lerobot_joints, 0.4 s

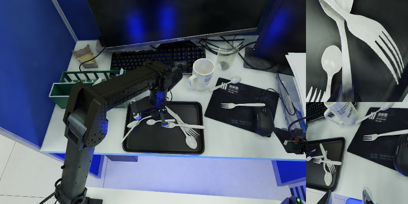R joints -32 40 42 -60 -49 -15, 208 -278 203, 67 45 -59, 16 -86 -48, 30. L joints -36 127 102 -69 -6 -146, 335 75 30, -5 13 -99, 94 34 0, 11. Camera -2 3 723, 49 11 -87, 7 -99 -9
{"right_j1.pos": -31.7, "right_j2.pos": 39.9, "right_j3.pos": 42.2, "right_j4.pos": -60.2, "right_j5.pos": -48.8, "right_j6.pos": -15.1, "right_grip.pos": 34, "left_j1.pos": -36.0, "left_j2.pos": 126.7, "left_j3.pos": 101.9, "left_j4.pos": -69.0, "left_j5.pos": -6.0, "left_j6.pos": -146.4, "left_grip.pos": 13}

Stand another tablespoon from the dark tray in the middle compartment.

{"right_j1.pos": -31.7, "right_j2.pos": 39.9, "right_j3.pos": 42.2, "right_j4.pos": -60.2, "right_j5.pos": -48.8, "right_j6.pos": -15.1, "right_grip.pos": 34, "left_j1.pos": -32.1, "left_j2.pos": 110.0, "left_j3.pos": 86.2, "left_j4.pos": -53.5, "left_j5.pos": 3.1, "left_j6.pos": -142.6, "left_grip.pos": 0}
